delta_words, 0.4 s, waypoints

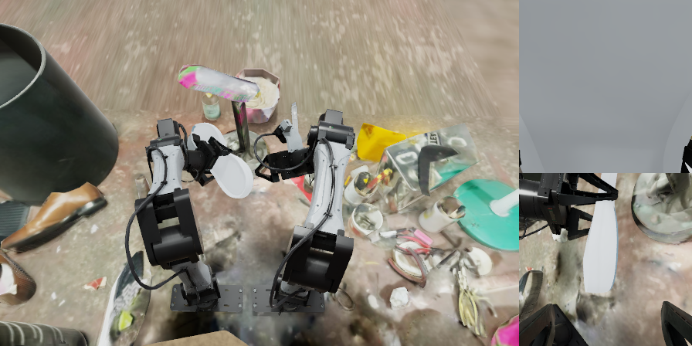R 40 675 393, -68 70 20, 69 53 49, 81. L -99 778 473, 66 66 35, 49 -73 47, 86. Camera 916, 2 87 49, 100 -2 0

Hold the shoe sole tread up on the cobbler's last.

R left 21 down 8 away 6 ccw 1 tipleft 4 close 1 L right 1 up 29 away 26 tipaway 4 ccw 3 tipright 7 close 41
